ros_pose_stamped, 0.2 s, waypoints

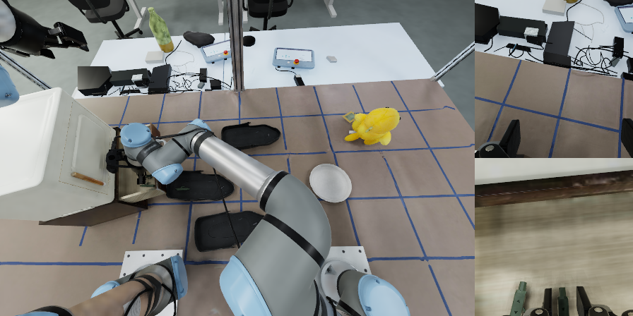R 415 411 138, -7 43 -90, 98 18 0, 24. L 645 439 527, 66 16 -74, 23 -97 0, 88. Camera 181 -22 798, 41 4 -91, -2 -100 -5
right_pose: {position: {x: 0.4148, y: 0.4115, z: 0.1375}, orientation: {x: -0.625, y: -0.748, z: -0.145, w: 0.170}}
right_gripper: {position: 0.0243}
left_pose: {position: {x: 0.6448, y: 0.4387, z: 0.5275}, orientation: {x: -0.926, y: -0.108, z: -0.359, w: 0.042}}
left_gripper: {position: 0.0878}

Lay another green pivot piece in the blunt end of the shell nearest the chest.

right_pose: {position: {x: 0.4139, y: 0.4112, z: 0.1336}, orientation: {x: -0.625, y: -0.748, z: -0.143, w: 0.170}}
right_gripper: {position: 0.0240}
left_pose: {position: {x: 0.6448, y: 0.4388, z: 0.5277}, orientation: {x: -0.926, y: -0.109, z: -0.358, w: 0.042}}
